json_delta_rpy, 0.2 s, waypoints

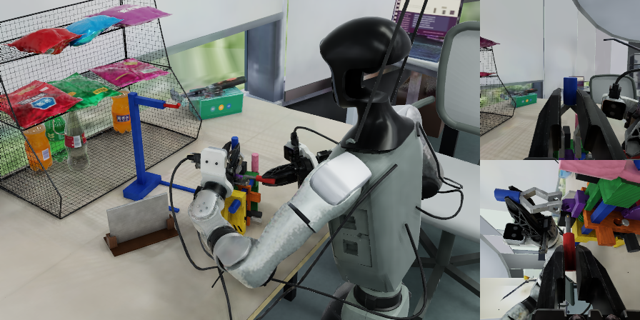R 213 -15 128, 67 73 -13, 3 -21 -98, 13. L 283 11 198, 21 -89 41, -97 -22 0, 14. Camera -261 819 710, 48 -73 -49, -84 -55 0

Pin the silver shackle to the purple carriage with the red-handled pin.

{"right": {"position": {"x": 0.8, "y": -0.7, "z": -0.6}, "grip": 0.00}, "left": {"position": {"x": -0.6, "y": 0.5, "z": -9.3}, "rotation": {"roll": 0.5, "pitch": 0.0, "yaw": 0.0}, "grip": 0.00}}
